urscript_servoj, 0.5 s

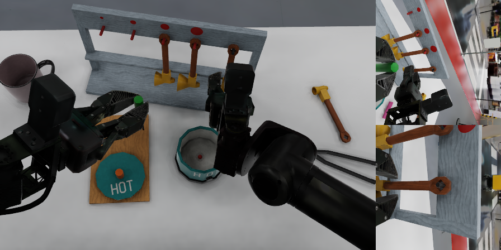R joints -40 -32 64 -93 -70 9 -59, 608 -120 102, 87 -8 -49, -10 -99 -1, 28. L joints -49 71 -61 -136 79 24 20, 454 59 268, 64 -62 -45, -69 -72 2, 15. Camera 147 2 865, 41 -4 -91, -2 -100 3
servoj([-0.6937, -0.5560, 1.1137, -1.6245, -1.2161, 0.1505, -1.0247]) # right
rq_move(179) # right
servoj([-0.8624, 1.2305, -1.0694, -2.3730, 1.3748, 0.4268, 0.3471]) # left
rq_move(216) # left

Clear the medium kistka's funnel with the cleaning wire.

servoj([-0.6849, -0.5691, 1.1160, -1.6664, -1.2171, 0.1520, -1.0507]) # right
rq_move(255) # right
rq_move(255) # left
